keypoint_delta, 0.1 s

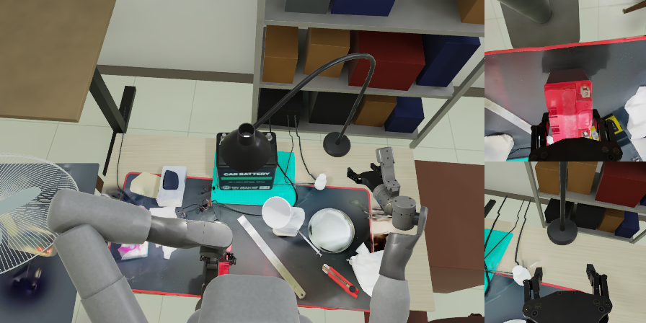R 398 1107 516, -15 59 79, 98 -1 20, 72. L -65 1153 226, -1 100 -1, -99 -1 10, 66. Camera 1251, 1 90 44, 100 -1 0

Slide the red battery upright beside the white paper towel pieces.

L474496507543501499462499507
